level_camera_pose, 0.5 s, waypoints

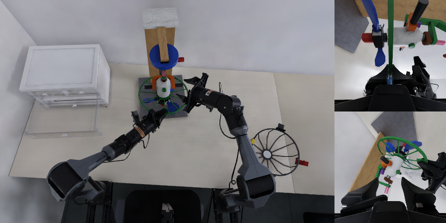R 79 740 397, -61 57 55, -47 30 -83, 59. L 2 841 335, 71 14 69, 0 -98 20, 5. Camera 1088, 2 93 37, 100 -2 0
R520685349439557555453530417059 L501710334571514569500402520005

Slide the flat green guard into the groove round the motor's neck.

L500710336571514569500402520000
